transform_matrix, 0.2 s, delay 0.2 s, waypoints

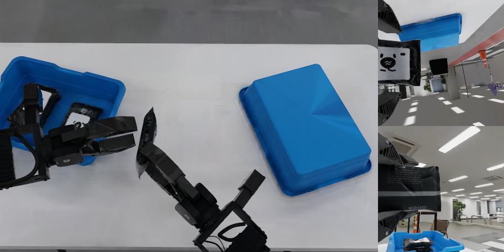R 394 75 221, 64 74 19, 12 15 -98, 71. L 435 91 230, 34 -93 -12, -13 -18 98, 92. Camera 129 -21 845, 46 2 -89, 5 -100 0
right matrix: 0.758 0.123 0.640 0.394 -0.652 0.148 0.744 0.075 -0.004 -0.981 0.192 0.221; gripper: 0.071
left matrix: 0.930 -0.130 0.345 0.435 0.320 -0.178 -0.931 0.091 0.182 0.975 -0.124 0.230; gripper: 0.092

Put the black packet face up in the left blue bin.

right matrix: 0.758 0.124 0.640 0.397 -0.652 0.148 0.743 0.086 -0.003 -0.981 0.193 0.227; gripper: 0.031
left matrix: 0.928 -0.123 0.351 0.432 0.329 -0.165 -0.930 0.077 0.172 0.979 -0.113 0.230
